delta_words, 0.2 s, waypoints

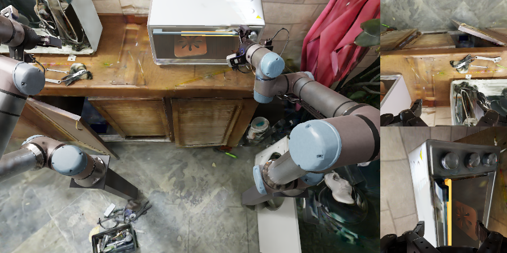R 195 803 758, -30 47 83, -5 86 -51, 88. L -529 681 621, 2 85 52, -100 -1 5, 88. Camera 1122, 0 92 39, 100 0 0

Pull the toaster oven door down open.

R left 24 down 5 near 9 tipaway 3 ccw 3 tipright 1
